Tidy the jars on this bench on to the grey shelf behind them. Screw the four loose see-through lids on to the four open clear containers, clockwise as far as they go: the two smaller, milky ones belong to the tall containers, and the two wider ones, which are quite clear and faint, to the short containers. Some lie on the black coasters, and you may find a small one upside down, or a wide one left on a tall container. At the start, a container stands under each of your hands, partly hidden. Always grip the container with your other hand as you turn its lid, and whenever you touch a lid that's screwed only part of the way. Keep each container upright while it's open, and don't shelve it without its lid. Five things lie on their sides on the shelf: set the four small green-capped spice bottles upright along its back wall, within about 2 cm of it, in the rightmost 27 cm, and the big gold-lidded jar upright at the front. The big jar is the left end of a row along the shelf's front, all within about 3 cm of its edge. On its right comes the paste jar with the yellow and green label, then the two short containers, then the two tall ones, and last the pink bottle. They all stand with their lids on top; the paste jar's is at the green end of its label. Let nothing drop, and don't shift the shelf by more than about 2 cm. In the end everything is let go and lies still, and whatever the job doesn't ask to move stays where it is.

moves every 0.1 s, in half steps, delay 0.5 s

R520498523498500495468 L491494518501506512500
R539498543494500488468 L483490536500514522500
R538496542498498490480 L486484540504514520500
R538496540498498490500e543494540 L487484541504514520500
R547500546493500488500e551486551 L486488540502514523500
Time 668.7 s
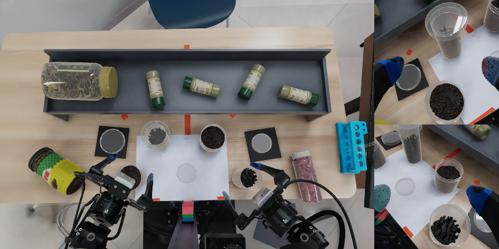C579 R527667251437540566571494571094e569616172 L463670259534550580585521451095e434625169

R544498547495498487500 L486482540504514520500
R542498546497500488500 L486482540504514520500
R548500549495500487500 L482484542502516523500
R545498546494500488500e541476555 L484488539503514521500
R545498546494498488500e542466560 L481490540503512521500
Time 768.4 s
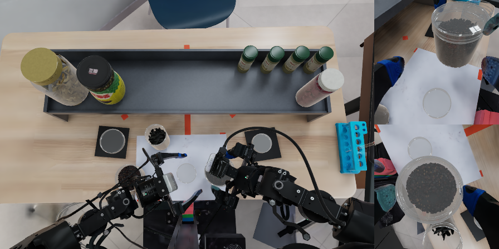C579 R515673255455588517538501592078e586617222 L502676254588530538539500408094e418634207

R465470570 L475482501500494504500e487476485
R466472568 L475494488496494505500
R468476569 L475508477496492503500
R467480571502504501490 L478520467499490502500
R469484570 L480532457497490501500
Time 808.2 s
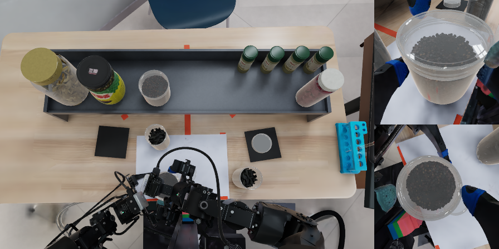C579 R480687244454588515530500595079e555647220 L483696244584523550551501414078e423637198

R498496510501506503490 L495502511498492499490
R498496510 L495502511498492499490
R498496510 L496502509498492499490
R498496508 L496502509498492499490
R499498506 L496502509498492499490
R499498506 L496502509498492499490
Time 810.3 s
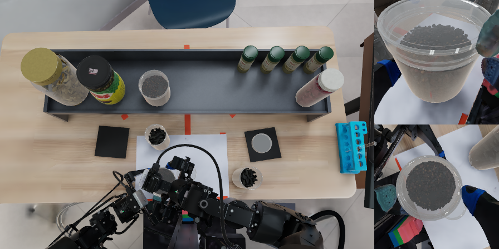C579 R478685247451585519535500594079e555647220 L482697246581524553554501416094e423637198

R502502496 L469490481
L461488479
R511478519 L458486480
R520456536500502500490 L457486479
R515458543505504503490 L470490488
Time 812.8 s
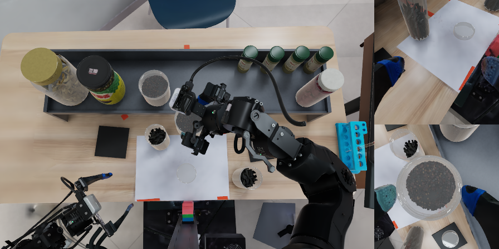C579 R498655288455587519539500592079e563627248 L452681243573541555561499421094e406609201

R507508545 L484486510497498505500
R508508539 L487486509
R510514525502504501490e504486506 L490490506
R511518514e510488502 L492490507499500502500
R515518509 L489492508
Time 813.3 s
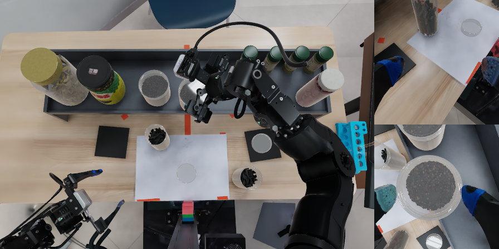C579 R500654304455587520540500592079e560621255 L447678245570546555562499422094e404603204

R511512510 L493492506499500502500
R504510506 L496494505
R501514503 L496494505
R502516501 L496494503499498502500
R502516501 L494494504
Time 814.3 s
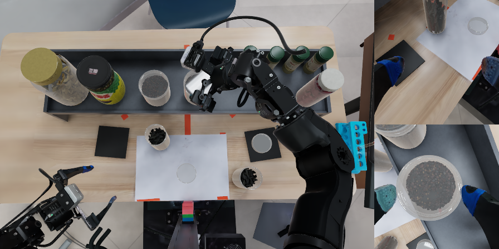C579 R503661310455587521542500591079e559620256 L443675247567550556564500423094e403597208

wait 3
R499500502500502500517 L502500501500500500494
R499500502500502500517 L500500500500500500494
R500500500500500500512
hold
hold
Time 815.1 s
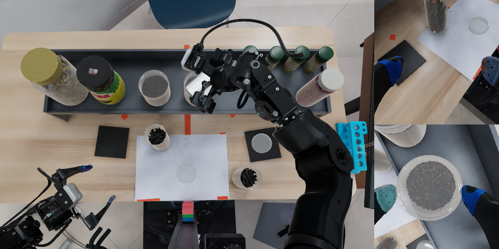C579 R503663310455587521542500591079e559620256 L443675248567550555564500423094e403596209

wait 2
R510486494 L517508501495498506500
R518472486500502500500 L534516503489494510500
R525472476505506504500 L551514504488492507500
R523480469507506508500 L552514507489492508500
R528498451508508511500 L554514508489492508500
R528504440512508512500 L555512510489492508500
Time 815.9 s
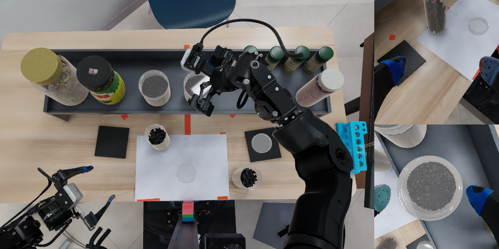C579 R503663310455587521542500591094e560620255 L443675247566551555564500423089e403597209

R532508433512510512500 L550510511490492506500
R529508430512510512500 L546508511493492506500
R523506442511508510500 L537504511496494505500
R524508440510508511500 L534502512496496503500
R527508438511510514500 L532506511496496505500
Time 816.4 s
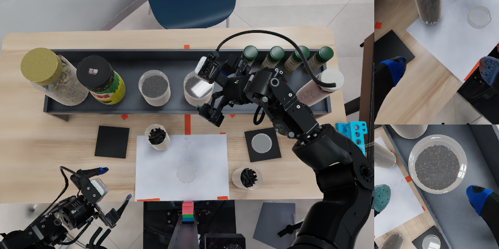C579 R510659303453583528548498588094e570620247 L453681247556565551569498428089e404599207

R533514429510512511500 L535508510495494506500
R517508455506506505500 L525502507
R516508452506506507500 L526502506497496501500
R524508445512510512500 L527508504495496506500
R536520424508510511500 L537508506493496506500
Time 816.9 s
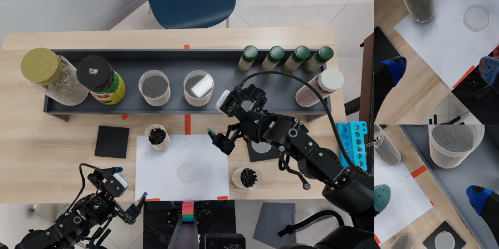C579 R518661287447573543558494581094e584617228 L462685248548574548573497432089e405608202

R518514447502504505500 L526502506
R519512449502506505500 L523502507497496501500
R526508446510510511500 L526508506495494506500
R536520424507512512500 L537508506493494506500
R521514450501508507500 L526502506
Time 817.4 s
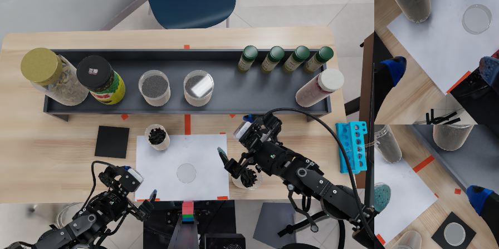C579 R524662277446564555565490576094e590607217 L467687248542579546576497435089e408616200

R525516452502508505500 L525502507497498501500
R533510449513512510500 L527508504493496506500
R542522429508514511500 L537510506493494506500
R542530434509516513500 L536510508492494507500
R539538437510516516500 L536514508492494507500
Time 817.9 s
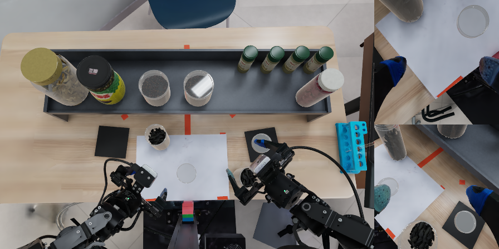C579 R530665262445555562571492570094e592596213 L474689249537583543579496439089e413627200

R533540445509514513500 L530512507493494506500e542542504
R527552457508514511500 L529514505492494507500e545538503
R520564467513514510500e480580444 L529514505492494507500
R513562473509512509500e474572437 L527510508495494506500
R517562484509514509500 L524510505495494506500
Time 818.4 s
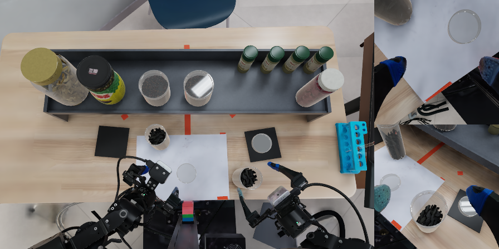C579 R538667251446540575579492561094e591598212 L480692249530587538581497442089e420635201

R512570488509514509500 L522510504493496506500
R505566494510512507500 L522510504493496506500
R503556499509508504500 L517508506496496505500e535518501
R504546502507506503500 L516508503496496503500e533516496
R504538502505506503500 L513508502496496503500
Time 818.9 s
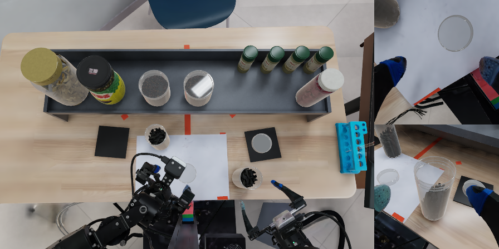C579 R542679242452526584586496551094e587615204 L487695250524591533584498446089e429643203

R502530501504504502500e464530483 L508506502496496505500
R502516501e476518484 L505504504
R506514501502506501500 L504502506
R504516497 L505502503
R500518500501504503500 L505502503499500502500e519506493
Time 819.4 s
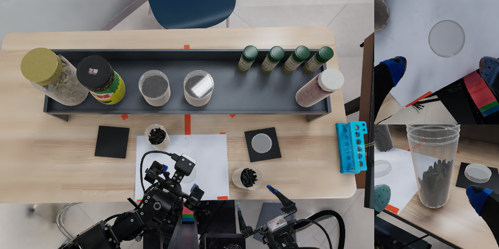C579 R543694240458517589590499543094e576631197 L492697250519594529585498448089e437647205

R501514503 L505504503e519506493
R501514503504502502500 L504504500496496503500
R499514502 L504504502
R499510502 L504502502
Re491504491 L500502504
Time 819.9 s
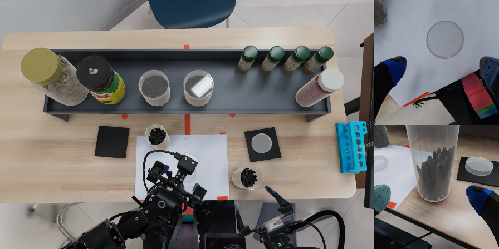C579 R543698240459515590591500541094e570636196 L493697250518594528586499448089e439648205

Re495500491 L498500504
R504500502
L500500504
L500500504
hold
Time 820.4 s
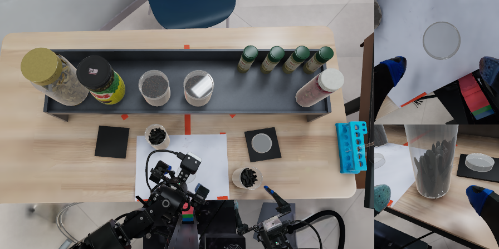C579 R543700240459513590591499541094e566640196 L494698250517595526586499449089e442649205

hold
hold
hold
hold
R493504519 L504520506
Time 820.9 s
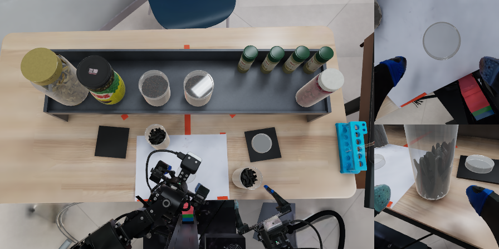C579 R543700240460513591591499541094e566640195 L494698250516595526586499449089e442649205

R486508533 L506534510
R486506535 L505534509
R486502529 L503528508
R489504524 L504524506
R489502524 L503522504
R489502519 L505518504
R492500512 L503512504
R492500512 L503510504
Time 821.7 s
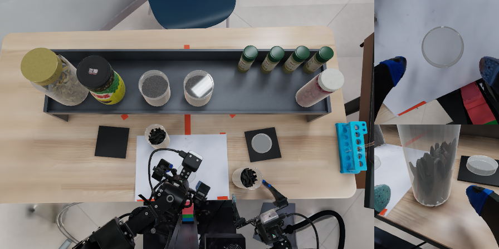C579 R541702245460514591592499540094e565641197 L495704252516595527586500450089e444650206

R491500514e491504496 L503512504
R490500517e489504495 L503514504
R495500515 L503512504
R497502505 L503508504
hold
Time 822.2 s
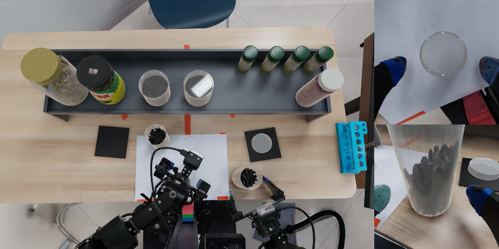C579 R540703249460514591592499540094e564642198 L496708253515595527586500450089e446650206

hold
hold
hold
hold
hold
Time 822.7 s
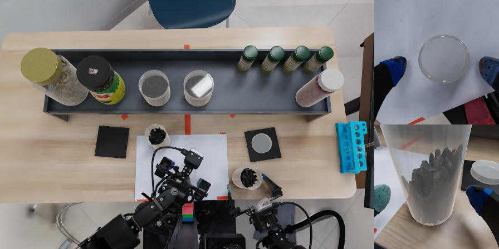C579 R538703251460513591591500540094e563642198 L496710254515595526586500450089e446651207

R501498503500500500460 L501500498500500500460
R500498500499500502460 L501500498500500500460
R500500500500500500465 L500500500500500500471
R500500500500500500484 L498500499500500500486
R502500501500500500485 L498500499500500500486
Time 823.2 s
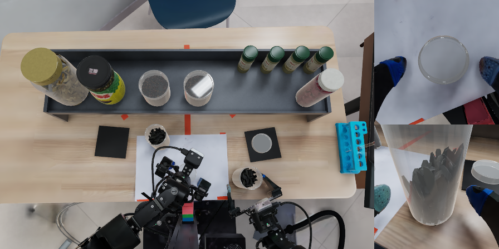C579 R538703252460513591591500540094e563642198 L496710254516595526586500450089e447651207

R500500500500500500485 L498500499500500500486
R500500500500500500485
R495494511500504500490 L478488505502502501490
R488488521500506500490 L456478508502506501490
R483482532502510501490 L444462511503508499490
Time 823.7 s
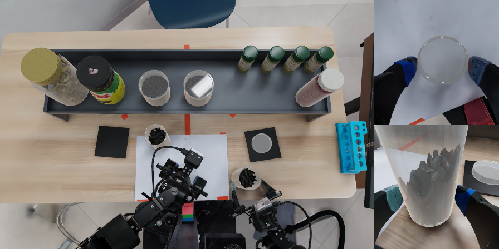C579 R538703252460513591591500541060e563642198 L496710254516595526586500450062e445650207

R481480535502512501490 L447452508501510498490
R476476542502512501490 L465436503501512498490
R475474543501512503490 L479428501501514498490
R484480530501508503490 L496446500502510496490
R484482524502508501490 L506446505503510499490
R485484528503508499490 L515436501500512500490
R482482529504508502490 L522428506502514496490
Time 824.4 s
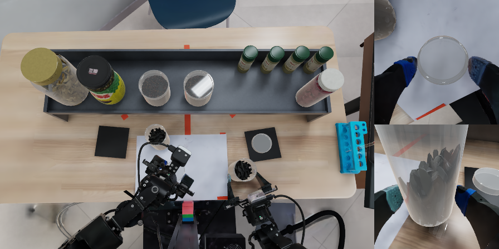C579 R534700259467515593594500533060e564642198 L485701255518595525583499444062e437647207

R480484528501510503490 L524432516502514496490
R479486530501510503490 L527434528501514498490
R480486528504508502490 L528436533503512499490
R483490527502508501490 L530442539504510500490e476444635
R483496527502510501490 L528446544505508504490
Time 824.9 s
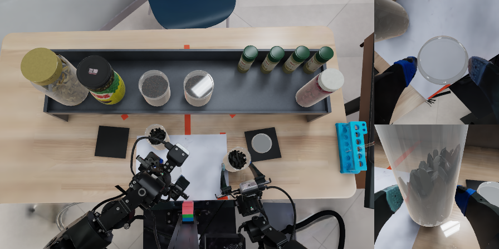C579 R530697265473515595596499527060e564642198 L486689255520595523578498437062e433645211

R482496525502508501490 L526452548505506504490
R480500519502508501490 L538460531503504504490
R482504514500508500490 L548466516
R483504512500508500490 L546470511
R487500509502506501490 L538482509505500504490
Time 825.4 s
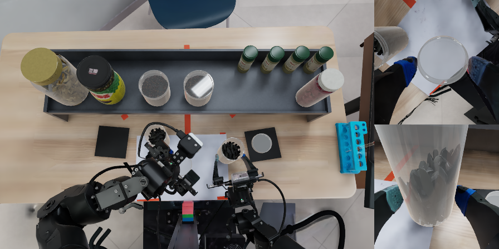C579 R526695272481514597598500519060e560644199 L494672261525595519571496430062e433639233

R487500505503506499490 L531492504
R489500504e476506491 L529498500
R490498502500504500490e480504491 L522498501
R497500501 L513500500
R495500497 L511502501
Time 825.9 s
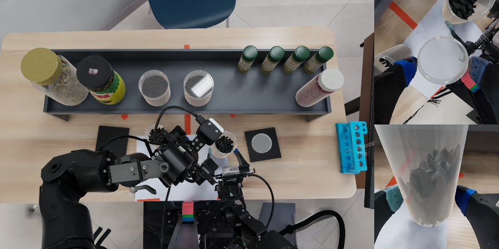C579 R521696275487515598599501513060e555647200 L505664266524595521570498429062e439629249

R492498498502502501490 L511506501
R492498498 L513506502
R492498498502502501490 L513504502
R494498499 L513504502500498504490
R494498499 L506504501
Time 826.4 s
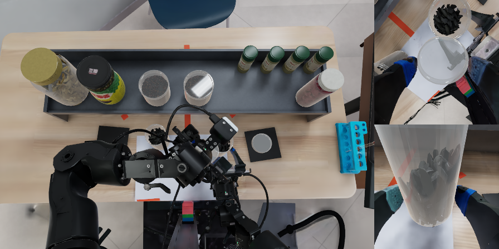C579 R520696276490515598599500510060e551648200 L510663267524595521570498428062e445627254

R496498498e490500493
Re491500491
hold
hold
hold
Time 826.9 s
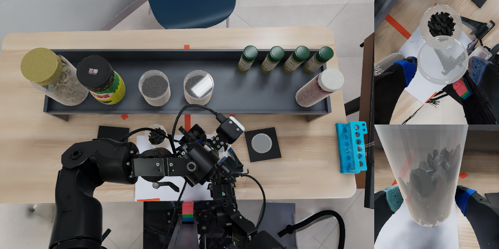C579 R518696275491514599600501509060e550648199 L513664267523595521570499429062e448627255

hold
hold
hold
hold
hold
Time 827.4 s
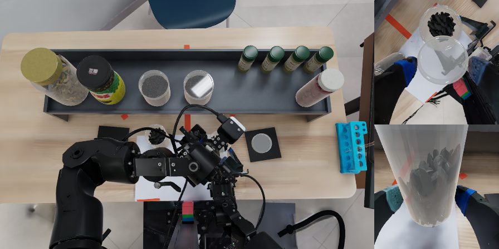C579 R518696276492514599600500509060e549648199 L513664267522595521570499429062e449626255

hold
L513502515
L525502527
L526502530
L521500525
L513508515
L509514509
L504520502
L503524499
L502518496
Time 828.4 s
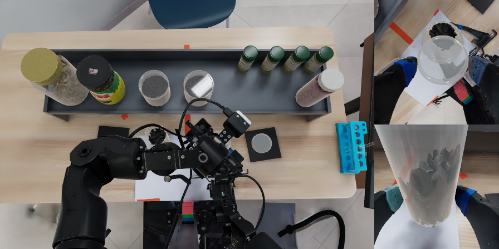C579 R518696275491514599600500509060e549648198 L517665271521596521570501429062e452627255

Re490500493 L501516498
Re490500493 L501518498e501520485
L500520496e501524483
R504502500 L498514495
L499512497
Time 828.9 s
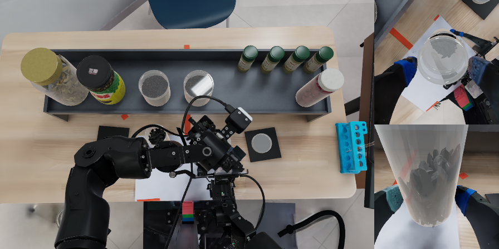C579 R518696275491514599600500509060e548648198 L518668273522595522571500429062e454628255

R499496502 L501514498
R499496502 L502512501
R496494503 L500510500
R496492503503484499490 L498508499498516499490
R492492503503468499490 L499506497498532499490
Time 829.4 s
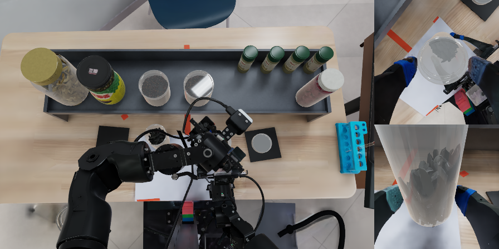C579 R518696275491515599600500509060e548648197 L519671273522595522570500429062e454631253

R492492503503458499490 L496506498498538499490
R490498502501458503490 L497502501498538499490
R493498501500458500490 L497502501497538501490
R496498500501460498490 L498502499497536501490
R494500499500460500490 L496504498500536500490
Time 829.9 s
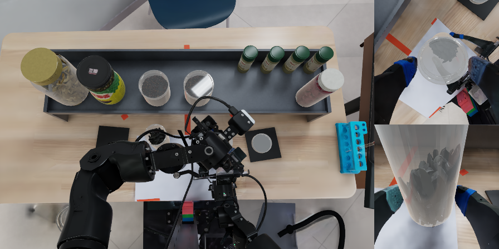C579 R519697275486515598599500514060e550648198 L520672273524595520564500423062e455631253

R494502499500460500490 L496504500500538500490
R495502497500458500490 L496506500497538501490
R496500500500460500490 L497504501498538499490
R496500500501460498490 L497504501500538500490e502500501
R496500498500460500490 L496504500500538500490e504500500
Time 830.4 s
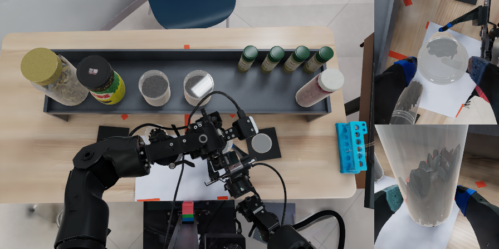C579 R518696275450514585586500551060e561644205 L520672273530595510530501405062e453629254

R496500498500460500490 L496504500499538502490
R496500498500460500490 L495504502499536502490
R497500501500460500490 L496504505501538503490
R496500498500460500490 L495506502501540503490
R500500500500500500490 L500500500500500500490
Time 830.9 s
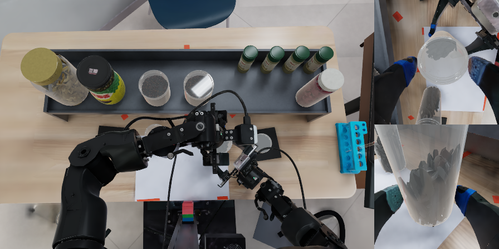C579 R517696274425514565566500576060e565643213 L520672272532595500498500400062e452626255

R500500500500500500490 L500500500500500500490
R498498495
R500500504
hold
hold
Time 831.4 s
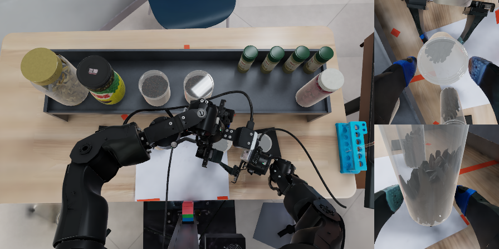C579 R517696275409514540540499592061e563642226 L520672273531595491471500404062e453624257

hold
hold
R497500501500504500490 L500494500500496500490
R499500502500510500490 L500488500500492500490
R499500502500512500490 L502484501500488500490
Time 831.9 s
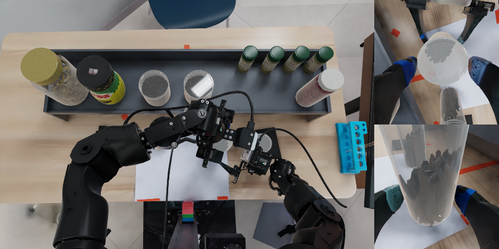C579 R517695274409514539539499592060e564642226 L520672272531595490470500405062e454624257

R504502502500510500490 L504486500501490498490
R504504502 L504488500500494496490
R506506501 L504490500
R506508501 L504492502
R508508502 L504492502
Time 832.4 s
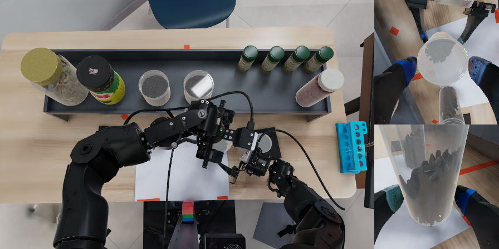C579 R516695274410512542543500590060e564642224 L519671272530595491473499404062e453624257

R506506501 L504492502
R504504500 L504494500
R503504499 L504494500
R503506499 L505496498
R503506499 L505496498
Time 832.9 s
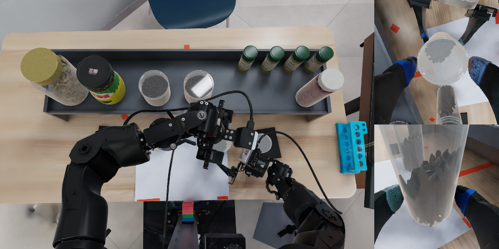C579 R515694274411511544544500590060e564642223 L519671272530595492475500403062e453624257

R503504499 L504496500
R503506499 L504496500
R501506498499486497490 L503498499500514500490
R500504496499474497490 L501498498500526500490
R501506498498480495490 L497500501501520503490
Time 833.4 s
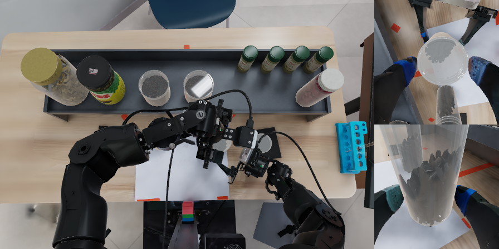C579 R515694275411511544545500589060e564642224 L519671272530595492476500403062e453624257

R502508496498492495490 L499502497501508503490
R499512488497494496490 L497506492500508504490
R499512488497494496490 L498506490500508504490
R499512488496496494490 L498506490501508503490
R501510489496496494490 L499506493501508503490
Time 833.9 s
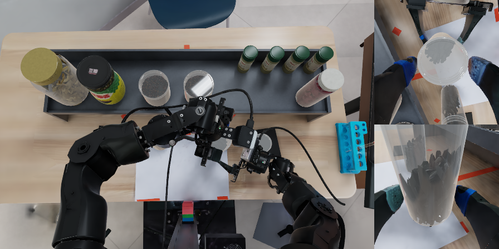C579 R516693275408509538538499593060e562642227 L519670273531595490470500405062e453623257

R500510491496494494490 L499504493499506502490
R500510491498494495490 L501502494499506502490
R500510491498496495490 L500502496
R499508493 L500502496
R499506493
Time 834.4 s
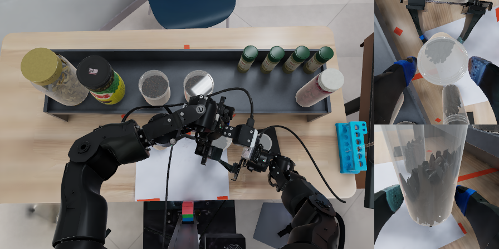C579 R516693276408509537538499593060e562642228 L519670273531595490469500405062e453623258

R500506496
R502506496
R502506496
R502506496
R502506496
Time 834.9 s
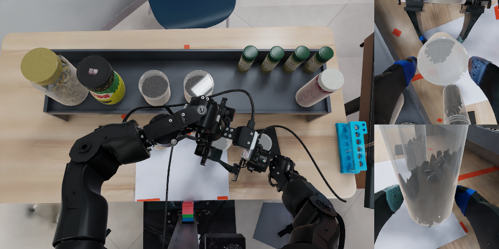C579 R516694275407510536536499593060e562642228 L519670273530595489467500406062e454623258

R502506496 L500500500500500500526
R502506496 L500500500500500500526
R501494503 L499500506502496501519
R496482509503502508490 L493504510504494502500
R495486506504500506490 L494504508502494501500
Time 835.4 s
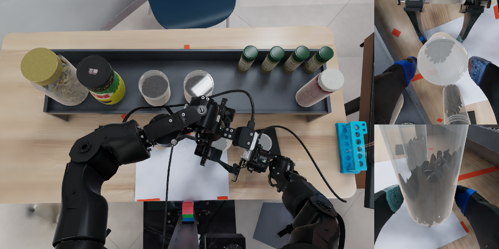C579 R515694275407510536536499593060e562642228 L519670273530595489467500406062e454623258

R496492505 L496502503
R498496504 L496502503
L486478507502494496500
L475456510503490493500
L470454517509482482500
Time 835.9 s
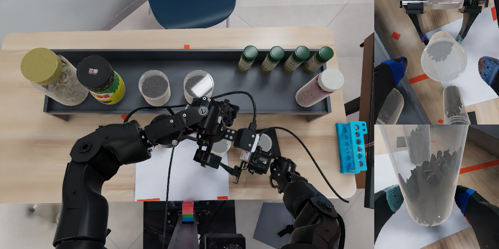C579 R516696273407514535535499594060e562642228 L520669272530595488465500406086e453623258

L470466517510476474500
R502480505499502502490 L466482511508472473500e423512466
R504458511499506502490 L466488506508472473500e428514460
R509434518501508503490 L467490504511474472500
R508426517503508504490 L466494502509474471500
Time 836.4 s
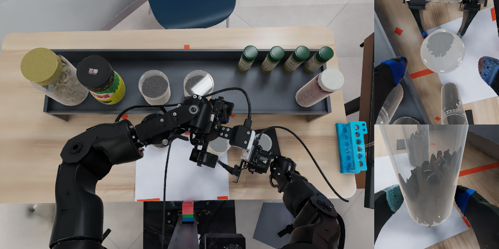C579 R516695274407513535535499594060e564641227 L516663274537593493472504404086e447623256

R502448510503504504490 L479498497504486482500
R502450510501504503490e532472493 L476504495503486484500
R506444516499508502490e537464493 L471502500507480475500
R507452514 L470506499505482485500
R505452518504506502490 L467508495504482482500
